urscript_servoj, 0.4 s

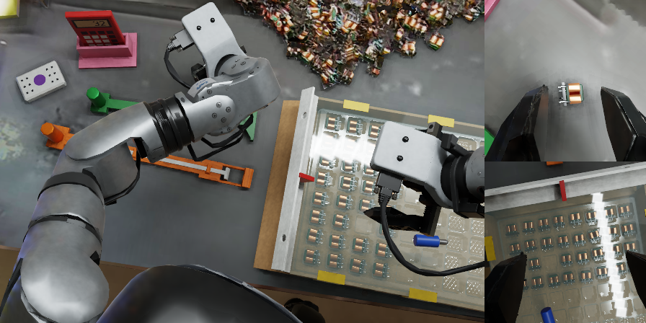R joints -75 -59 56 -5 30 36 70, 279 -73 142, -8 49 -87, 99 15 -1, 79. L joints -54 35 -49 21 -105 -9 91, 354 205 31, 30 53 -79, 87 -50 0, 40. Camera 100 17 724, 20 11 -97, 47 -88 0
servoj([-1.3006, -1.0303, 0.9717, -0.0887, 0.5195, 0.6268, 1.2207]) # right
rq_move(4) # right
servoj([-0.9396, 0.6059, -0.8527, 0.3603, -1.8411, -0.1618, 1.5867]) # left
rq_move(129) # left

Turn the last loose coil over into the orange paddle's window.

rq_move(0) # right
servoj([-0.9217, 0.5720, -0.8102, 0.4137, -1.7996, -0.1510, 1.5752]) # left
rq_move(126) # left
